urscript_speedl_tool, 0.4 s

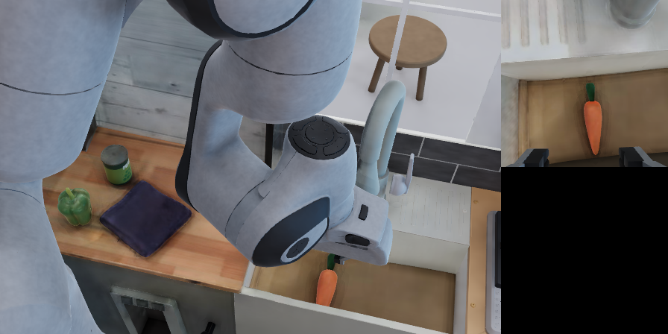R 100 784 491, 8 99 10, 94 -5 -32, 51. Camera 949, 0 77 64, 100 0 0

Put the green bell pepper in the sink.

speedl(in_tool([0.010, -0.141, -0.075, 0.01, -0.06, 0.31]), a=5)
rq_move(68)
